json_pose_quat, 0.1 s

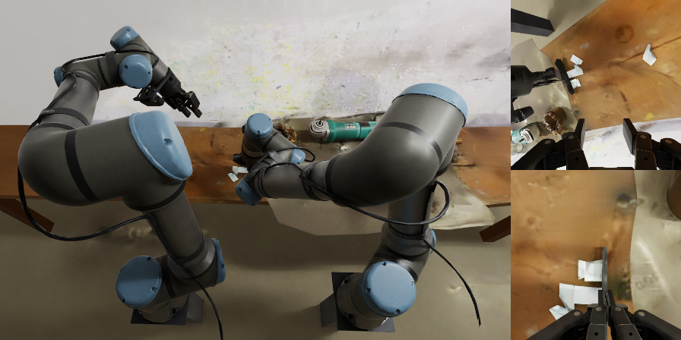R 452 55 22, 18 11 -98, -3 -99 -12, 5. L 550 247 204, -6 -42 -90, 38 83 -41, 51. Camera -134 1 953, 52 3 -85, 3 -100 -1
{"right": {"position": [0.452, 0.055, 0.022], "rotation": [0.058, -0.994, 0.020, -0.089], "gripper": 0.005}, "left": {"position": [0.550, 0.247, 0.204], "rotation": [0.015, 0.194, 0.956, -0.218], "gripper": 0.051}}

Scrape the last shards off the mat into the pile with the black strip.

{"right": {"position": [0.452, 0.055, 0.040], "rotation": [0.058, -0.994, 0.019, -0.089], "gripper": 0.000}, "left": {"gripper": 0.050}}
